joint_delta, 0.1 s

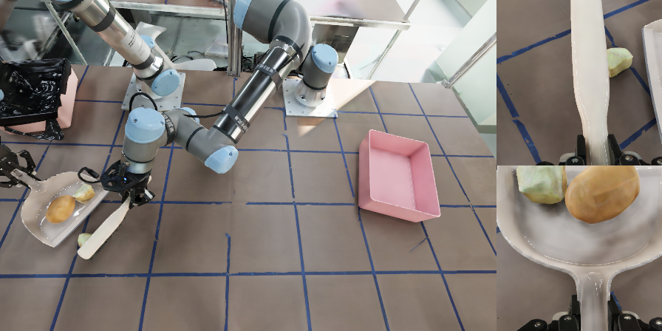R joints 38 -67 103 -117 -67 -115, 518 -652 80, 20 36 -91, 87 -49 0, 28. L joints -128 -139 -62 -42 83 -12, 604 -308 136, 27 -38 -89, -48 -85 21, 23. Camera 860 -6 820, -50 8 -86, 2 100 8

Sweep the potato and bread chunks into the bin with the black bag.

R511497501492485514472 L500497497506501499477
